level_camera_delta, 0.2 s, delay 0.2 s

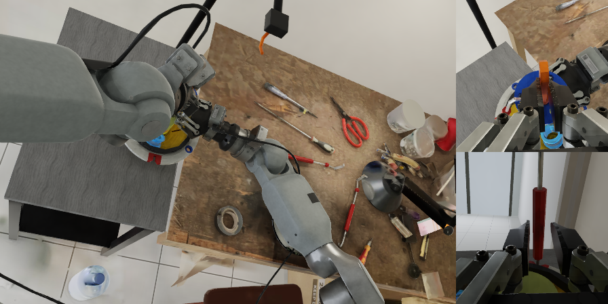R 221 777 430, -94 -5 33, 33 -10 94, 23. L 249 673 401, 48 71 52, 73 0 -68, 6. Camera 926, 42 84 35, 90 -44 0

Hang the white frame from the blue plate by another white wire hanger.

R512500496500500500501 L500500500500500500494
